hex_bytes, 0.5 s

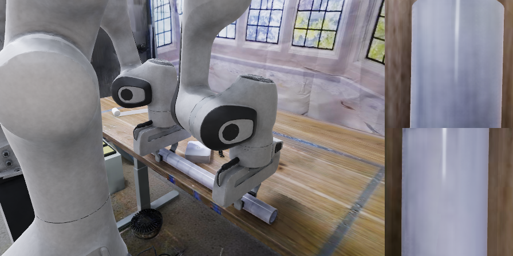R 124 394 508, 0 100 1, 72 -1 69, 36. L -83 399 728, 0 100 1, 72 -1 69, 37. Camera 418, 0 39 92, 100 0 0

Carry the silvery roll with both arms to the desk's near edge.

80080177E80C7F97F33947FE8027B38038137F0351
